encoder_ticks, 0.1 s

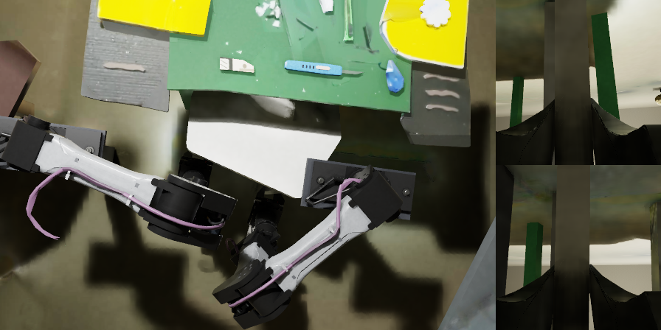R joints 139 190 79 -5 18 -32, -43 -182 148, 52 -6 -85, 10 99 -1, 30. L joints -105 170 70 3 -24 80, 30 27 218, 42 0 -91, 9 99 4, 30. Camera -1 2 1374, 2 -9 -100, 13 -99 9
3626,4205,2942,1987,2247,1689,30,859,3978,2846,2083,1777,2954,30

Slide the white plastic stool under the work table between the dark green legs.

3560,4247,2894,2061,2297,1645,0,945,3981,2828,2165,1744,3072,0
